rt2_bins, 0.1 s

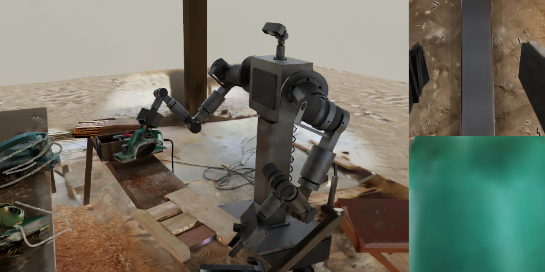R 617 -391 207, 58 27 -77, 42 -91 0, 42. L 477 641 111, 53 -21 -82, -37 -93 0, 47. Camera 939 1617 935, -32 -88 -34, -94 34 0

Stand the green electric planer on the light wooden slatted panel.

0 127 132 128 127 128 131 255 128 128 128 128 128 128 132
